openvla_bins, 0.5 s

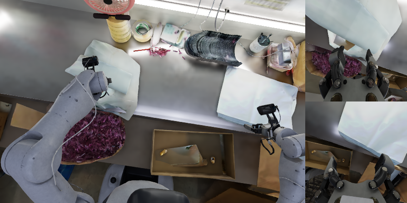R 509 105 920, -14 -24 96, 98 -19 10, 120. L -253 -98 939, -13 -12 98, 97 -23 9, 60. Camera 1071, 6 -19 -98

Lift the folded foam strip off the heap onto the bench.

128 128 128 128 128 128 255 108 114 141 132 124 122 128
